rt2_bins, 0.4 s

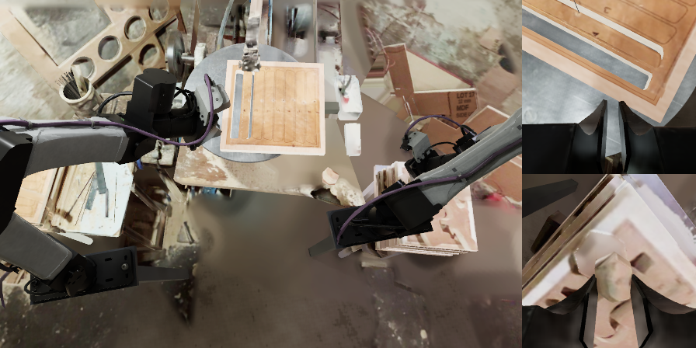R 110 -530 -208, 22 22 -95, 52 -85 -7, 33. L 267 -1 19, 22 -77 -60, -96 -27 -1, 12. Camera -65 -43 716, 29 -5 -96, -18 -98 0

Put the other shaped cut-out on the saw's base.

0 128 130 126 129 128 128 255 129 135 128 128 124 129 219
